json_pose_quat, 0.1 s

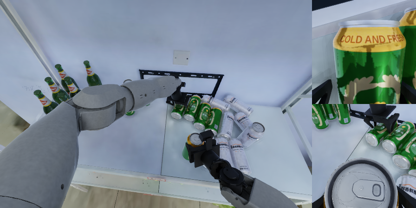R 436 -53 169, 77 39 -51, 45 -89 -1, 66. L 735 8 30, 10 -30 -95, -26 -93 26, 81. Base. Head 8 52. Camera 149 68 767, 61 9 -79, 15 -99 0
{"right": {"position": [0.436, -0.053, 0.169], "rotation": [0.119, -0.844, -0.201, -0.483], "gripper": 0.066}, "left": {"position": [0.735, 0.008, 0.030], "rotation": [0.144, 0.979, -0.124, 0.071], "gripper": 0.081}, "base": [0.000, 0.000, 0.000], "head": [0.140, 0.914]}

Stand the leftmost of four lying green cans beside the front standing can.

{"right": {"gripper": 0.025}, "left": {"position": [0.735, 0.008, 0.033], "rotation": [0.143, 0.979, -0.126, 0.070], "gripper": 0.078}}
